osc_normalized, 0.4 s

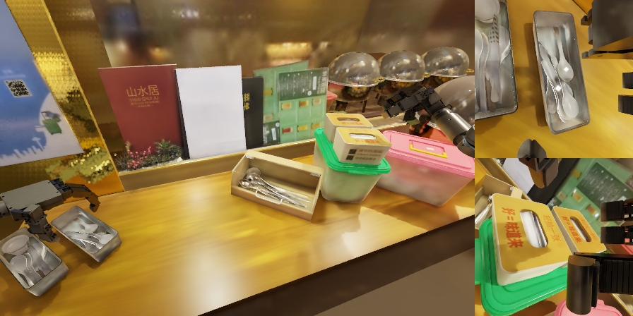R 750 -540 416, 42 69 -59, -77 61 16, 70, tips -59 -53 145, -78 -132 143, -55 -153 142, -6 -90 63. L 458 525 174, -18 -9 -98, 98 -15 -16, 108, tips -60 56 144, -84 175 130, -64 203 126, -11 105 32. Base. Camera 53 -1 706, 81 0 -58, 1 -100 0

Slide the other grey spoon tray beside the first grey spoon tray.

done
